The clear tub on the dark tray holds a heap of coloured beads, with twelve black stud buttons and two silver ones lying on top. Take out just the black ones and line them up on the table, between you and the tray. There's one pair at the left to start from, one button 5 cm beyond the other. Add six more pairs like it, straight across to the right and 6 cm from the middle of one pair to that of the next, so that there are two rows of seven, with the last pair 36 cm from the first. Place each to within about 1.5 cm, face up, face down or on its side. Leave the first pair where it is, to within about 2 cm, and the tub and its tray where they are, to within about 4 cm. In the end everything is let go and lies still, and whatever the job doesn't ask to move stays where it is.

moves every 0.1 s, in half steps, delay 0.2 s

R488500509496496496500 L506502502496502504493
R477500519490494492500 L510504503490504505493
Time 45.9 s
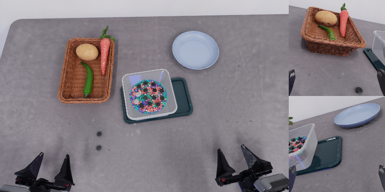C566 R567656273474520595594529519088 L438659271520525595596478486088

R454490540487488483495 L518504507481508511489
R437474559485484479495 L526502509475512519492
R416468578481480473494 L535508512467518524489
R405474587476476469500 L537510514461520528492
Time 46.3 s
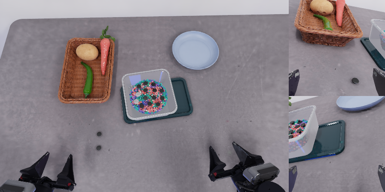C566 R560660278470535589594525522085 L442662271524535591596480483077

R397482593470474464495 L541516514456520530488
R393492591462472460500 L543518512454522532492
R396498585460470460500 L542518510454522530489
R402502579460470460500 L540518510454520530492
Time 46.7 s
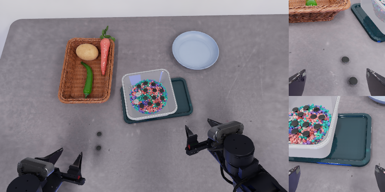C566 R540656296466558574593511535079 L450665272527562573596490473063

R415506566464474464500 L534518508459518526493
R423508552466476468500 L528516505465516524500
R448508535473482477500 L518512503475512519500
R467508520481488483500 L512506503481508513500
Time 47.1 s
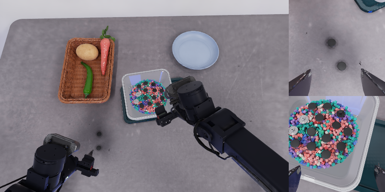C566 R517656315472582549586499551078 L459669273522586546592497461052

R484506507488494491500 L504502500490504507500
R494504502496496496500
hold
R496500502
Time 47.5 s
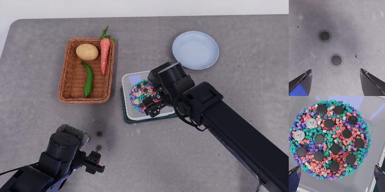C566 R513657318476588541584498555078 L460670273519590538591499458052

R496500502
R496500502
R496500502
hold
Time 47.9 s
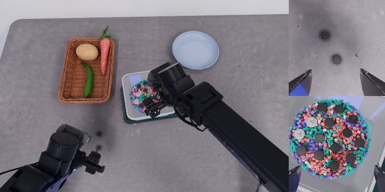C566 R513658318476588541583497555078 L460670273519591538591499458052

hold
hold
hold
R498514502498508500460 L502494506500500500472
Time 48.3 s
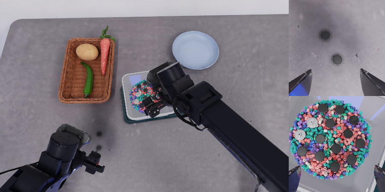C566 R513658318476588541583497556078 L460670273518591538591499458052

R496528502496516500460 L503486512500500500472
R496542504494526498460 L505476520500498500485
R498550506492532496479 L507474524
R500554506492532496491 L506472530498496500500
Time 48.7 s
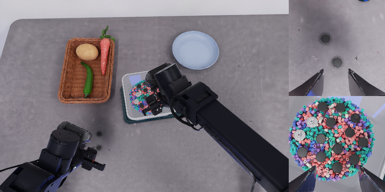C566 R512661318478589540586498552039 L461668275518591538591499458025

R502550506496530498500 L506470532498494500500
R502540508498522498500 L510468539498492500500
R502536506496514498500 L510470543498492500500
R504528504496508498500 L512474547498490500500
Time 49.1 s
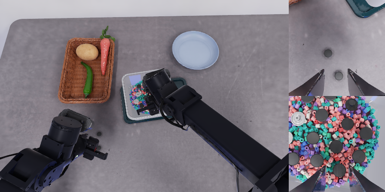C566 R512671318487591539593498537024 L463662282518591539591500459025

R504518504498506498500 L512476549496490500500
R502508506500506500476 L515482551496488500500
R502504504500504500476 L515486551496486500500
R504498504500504500486 L519496551496486502500
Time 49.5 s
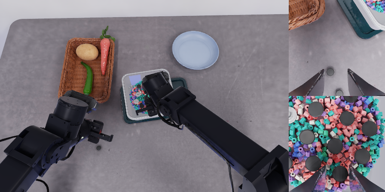C566 R512676318490593536594498533015 L466656293515591539593500464025

R504494504502504500486 L521500553496486502500
R504482502500502498486 L525508551496486500500
R504470502 L530514550498484500500
R511454479500496498490 L536524544498484500500
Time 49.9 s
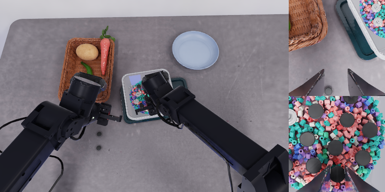C566 R512675319489593536594498533015 L471655303512592538595500470025

R522446455500490498490 L538530540496484500500
R528454429500486500490 L546536534496486500500
R526472417500486500490 L551542527498486500500
R523510409500488498490 L557548515498488500500
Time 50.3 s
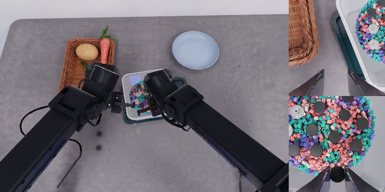C566 R514665312487592536593498537015 L479659312508592538598500479025

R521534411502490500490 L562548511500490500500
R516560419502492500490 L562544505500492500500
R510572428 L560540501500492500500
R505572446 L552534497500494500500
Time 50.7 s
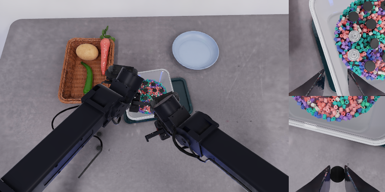C566 R518670295486593533590498544008 L490667314507593537598500482025

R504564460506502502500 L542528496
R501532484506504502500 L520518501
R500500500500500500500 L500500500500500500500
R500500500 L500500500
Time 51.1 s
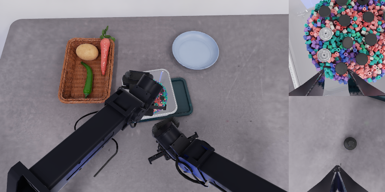C566 R519683284485593533588498547000 L500673312506593536599500483025

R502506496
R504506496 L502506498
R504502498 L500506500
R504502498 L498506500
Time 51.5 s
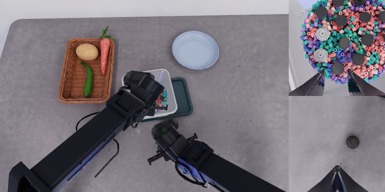C566 R519684283485593532588498547000 L500672312507593537599500483025

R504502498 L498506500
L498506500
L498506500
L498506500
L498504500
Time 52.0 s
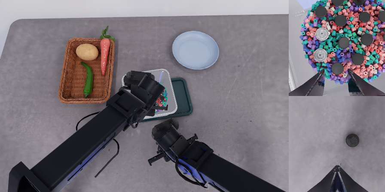C566 R519684283485593532588498547000 L501672312507593537599500483025

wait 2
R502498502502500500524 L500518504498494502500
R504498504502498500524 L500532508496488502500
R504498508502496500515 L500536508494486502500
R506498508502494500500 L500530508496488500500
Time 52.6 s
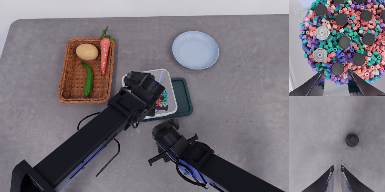C566 R519684283485593533588498547014 L500675313505593536599500485025

R506496508504490502500 L500520506498490500500
R506496508504490502500 L500512504498492500500
R503496510504488504500 L500502504500494500476
R505494510504488504500 L500502500500498500476
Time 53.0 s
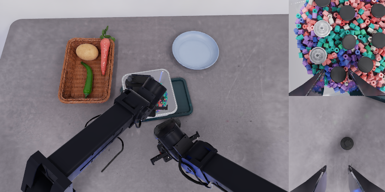C566 R520683284483592534586497550023 L500681313502595533600501492025

R505494510504488504500 L498500500498498500486
R503494510504488504500 L500496500500500500486
R501494510504486504500 L500482498500500500486
R501494510506486506500 L500468498
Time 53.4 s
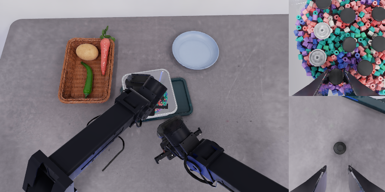C566 R522682287480591536583497555023 L501682314502594533600500493015

R501496510506488506500 L487452485
R499494510506490506500 L473444471500504500490
R496494510506492506500 L460450454500506500490
R494494510506492506500 L453464444498508500490
